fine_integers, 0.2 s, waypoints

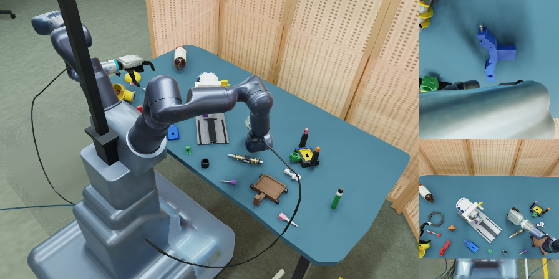R 495 -204 65, 43 -24 -87, 38 92 -7, 29, tips -11 91 119, -27 115 147, -30 77 98, -43 78 81, -58 81 72. L 337 373 128, 37 -45 -82, 93 13 35, 95, tips -1 68 140, 11 148 149, 17 78 90, 32 83 76, 51 85 69. Camera -399 -758 994, 52 50 -69, 70 -71 1
49534,-20381,6537,4896,25999,-2193,2860,-1053,9149,11928,-2713,11531,14737,-2967,7655,9771,-4284,7825,8139,-5836,8105,7212,33736,37303,12752,17492,18267,-955,9496,-89,6847,13998,1090,14778,14893,1683,7819,9041,3181,8331,7577,5054,8546,6852

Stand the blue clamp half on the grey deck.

49674,-20523,5737,4088,25959,-2345,2789,-1036,9188,11859,-2712,11456,14715,-2967,7655,9771,-4286,7824,8143,-5836,8105,7212,33736,37303,12753,17492,18267,-955,9500,-90,6845,13998,1090,14781,14892,1683,7819,9041,3181,8331,7577,5054,8546,6852
